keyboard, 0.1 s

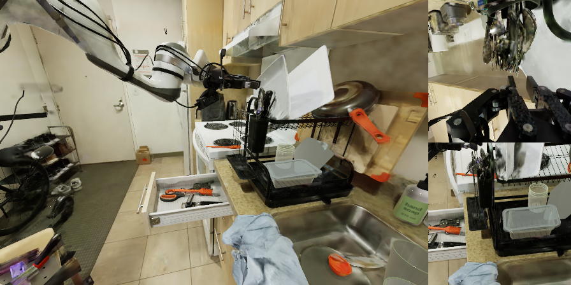R 132 8 544, 89 15 -44, 46 -14 88, 22. Camera 432, 0 35 93, 100 -1 0

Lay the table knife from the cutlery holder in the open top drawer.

> d1 s1 x1
